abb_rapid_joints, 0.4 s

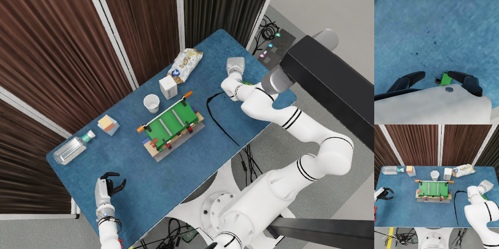R joints 101 -93 -46 -63 98 32 -54, 498 -362 100, -4 14 -99, 72 -68 -13, 38, tips -9 70 130, -9 130 136, -15 88 81, -33 87 76, -52 92 73. L joints -4 -76 -61 -83 -139 11 -165, 417 321 150, 5 -87 -49, 94 21 -28, 30, tips -7 72 138, -6 124 144, 6 89 89, 23 90 84, 42 97 82. Camera 139 207 1201, 26 -21 -94, -64 -77 0
T_ROB_R: MoveAbsJ [101.4,-93.0,-46.1,-62.6,98.0,31.9,-53.6], vmax, fine, tool0;
T_ROB_R: g_MoveTo 38.3;
T_ROB_R: Set_thumb [-9.3,70.3,130.0];
T_ROB_R: Set_index [-8.7,130.1,136.1];
T_ROB_R: Set_middle [-15.0,88.0,80.7];
T_ROB_R: Set_ring [-32.9,87.4,75.9];
T_ROB_R: Set_little [-51.9,92.2,72.7];
T_ROB_L: MoveAbsJ [-3.7,-76.1,-61.3,-83.2,-139.2,11.1,-165.0], vmax, fine, tool0;
T_ROB_L: g_MoveTo 30.3;
T_ROB_L: Set_thumb [-7.2,71.7,137.7];
T_ROB_L: Set_index [-5.6,124.5,144.5];
T_ROB_L: Set_middle [5.6,89.0,88.7];
T_ROB_L: Set_ring [23.5,90.3,84.2];
T_ROB_L: Set_little [41.9,97.1,81.7];

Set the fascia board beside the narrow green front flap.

T_ROB_R: MoveAbsJ [96.2,-96.1,-44.2,-58.4,101.4,38.8,-56.5], vmax, fine, tool0;
T_ROB_R: g_MoveTo 45.8;
T_ROB_R: Set_thumb [-9.3,70.8,129.9];
T_ROB_R: Set_index [-8.7,129.6,136.0];
T_ROB_L: MoveAbsJ [-1.0,-70.6,-58.7,-88.0,-136.2,6.6,-163.3], vmax, fine, tool0;
T_ROB_L: g_MoveTo 30.2;
T_ROB_L: Set_thumb [-7.2,72.5,137.5];
T_ROB_L: Set_index [-5.6,123.9,144.3];
T_ROB_L: Set_middle [5.6,89.0,88.8];
